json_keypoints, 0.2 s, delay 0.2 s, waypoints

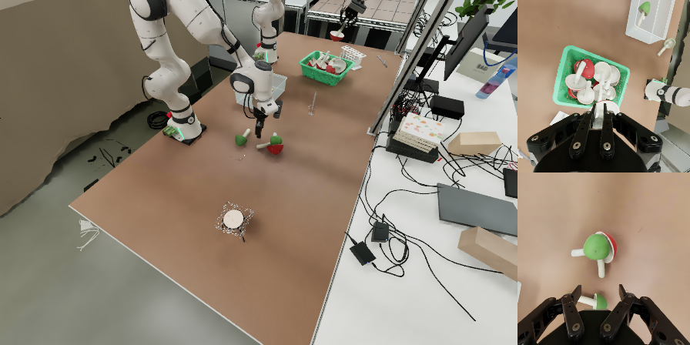R 446 -437 129, -5 -2 -100, 30 -95 0, 80. L 554 513 329, -32 -3 -95, -94 -10 33, 19. Camera 851 -1144 874, -31 51 -80, 87 48 -2
{"right": {"points": [452.2, -434.9, 249.0, 431.2, -388.9, 129.2, 461.4, -484.7, 129.2]}, "left": {"points": [593.2, 516.7, 442.8, 536.2, 511.0, 335.6, 572.5, 514.9, 323.1]}}

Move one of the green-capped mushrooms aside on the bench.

{"right": {"points": [453.2, -434.9, 249.0, 431.2, -389.1, 129.3, 461.4, -484.4, 129.1]}, "left": {"points": [592.1, 520.4, 442.7, 542.1, 516.2, 333.1, 561.2, 517.6, 326.3]}}
